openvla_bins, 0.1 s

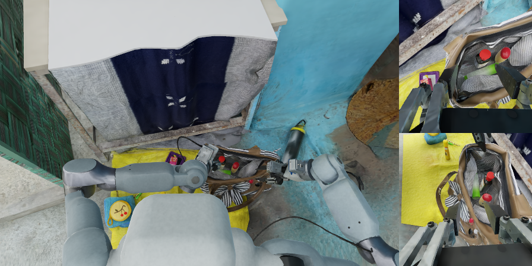R 234 167 1230, -64 16 75, 12 -94 31, 38. L 52 108 1292, 25 -10 96, 88 44 -18, 58. Camera 1483, 1 -42 -91

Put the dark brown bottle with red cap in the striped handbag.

128 128 128 128 128 128 94 123 130 123 128 130 129 176
